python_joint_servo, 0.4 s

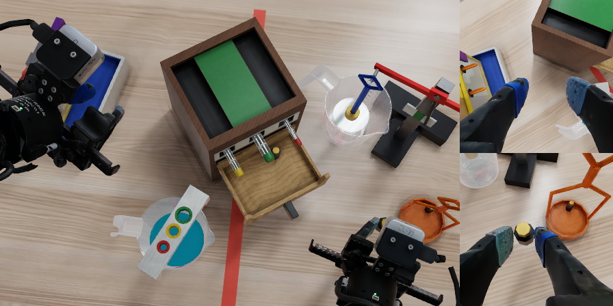R joints -20 9 -10 93 15 -26 -11, 278 -197 80, 80 -23 -55, -28 -96 1, 19. L joints -18 -33 3 108 -47 -17 80, 343 157 238, 55 -35 -76, -54 -84 0, 35. Camera 132 -12 818, 28 4 -96, 13 -99 0
right.servo_j([-0.348, 0.165, -0.168, 1.618, 0.266, -0.450, -0.188])
right.gripper.move(0.019)
left.servo_j([-0.315, -0.581, 0.051, 1.888, -0.815, -0.291, 1.402])
left.gripper.move(0.035)

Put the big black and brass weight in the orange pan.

right.servo_j([-0.336, 0.171, -0.063, 1.498, 0.354, -0.409, -0.099])
right.gripper.move(0.000)
left.servo_j([0.044, -0.648, -0.081, 2.091, -0.852, -0.374, 1.163])
